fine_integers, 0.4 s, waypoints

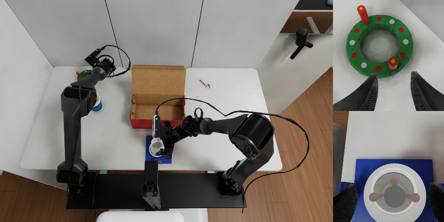R 153 -1 77, -3 57 -82, 100 2 -2, 79. L 542 334 73, 40 50 -77, 78 -63 0, 36. Camera -143 -25 933, 48 -2 -88, -1 -100 1
15257,-124,7683,-18505,-18748,-5578,7911,54222,33406,7326,-24411,-11716,-8769,3553

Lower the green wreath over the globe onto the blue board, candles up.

15257,-124,7683,-18484,-18727,-5770,7894,56087,35915,4377,-24372,-11764,-8890,3444
